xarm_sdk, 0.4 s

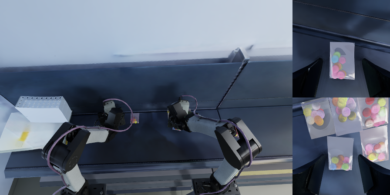R 330 -181 20, 56 -12 -82, -21 -98 0, 66. L 381 195 19, 80 18 -58, 22 -98 0, 79. Camera -89 15 914, 57 -2 -82, -5 -100 -1
right.set_servo_cartesian([329.5, -181.1, 20.0, 179.7, -34.9, -12.0])
right.set_gripper_position(644)
left.set_servo_cartesian([380.6, 195.2, 18.8, 179.7, -54.7, 12.9])
left.set_gripper_position(777)

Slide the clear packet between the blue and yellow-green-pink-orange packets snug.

right.set_servo_cartesian([331.8, -179.9, 19.3, 180.4, -36.0, -12.5])
right.set_gripper_position(635)
left.set_servo_cartesian([380.7, 195.0, 18.9, 179.6, -54.7, 12.9])
left.set_gripper_position(787)
